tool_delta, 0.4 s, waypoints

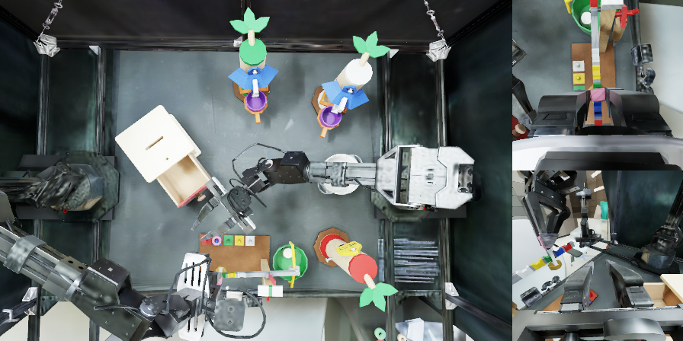R -107 661 -105, -77 0 -64, -64 1 77, 24. L -61 618 -200, 44 90 -5, -7 -2 -100, 13. Camera 852, 3 100 6, 100 -3 0

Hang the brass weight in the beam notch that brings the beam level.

R500500500500500500501 L513499506500500500487
